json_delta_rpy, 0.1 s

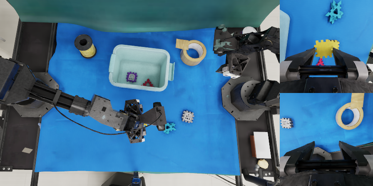R 104 -294 190, 5 21 -98, 98 -18 1, 60. L -115 0 109, 5 -31 -95, -99 -15 0, 45. Camera -158 20 819, 21 -2 -98, 1 -100 2

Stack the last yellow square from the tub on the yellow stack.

{"right": {"grip": 1.00}, "left": {"position": {"x": -7.3, "y": 1.2, "z": -14.5}, "rotation": {"roll": -0.1, "pitch": 0.0, "yaw": -1.4}, "grip": 0.63}}
